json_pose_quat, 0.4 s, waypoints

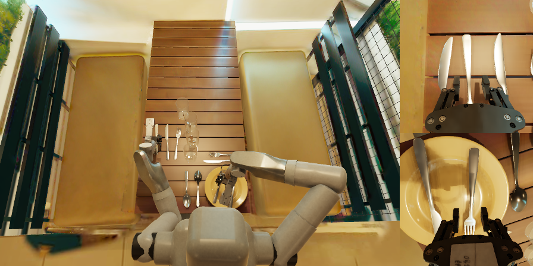R 266 -66 102, -15 16 -98, 23 97 12, 32. L 528 312 54, 64 5 -77, 6 -100 -2, 33. Camera 68 54 1231, 39 0 -92, 4 -100 1
{"right": {"position": [0.266, -0.066, 0.102], "rotation": [0.084, -0.109, -0.988, -0.070], "gripper": 0.032}, "left": {"position": [0.528, 0.312, 0.054], "rotation": [0.018, -0.939, -0.025, -0.342], "gripper": 0.033}}

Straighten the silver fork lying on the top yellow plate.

{"right": {"position": [0.261, -0.052, 0.088], "rotation": [0.085, -0.143, -0.986, -0.013]}, "left": {"position": [0.527, 0.312, 0.054]}}
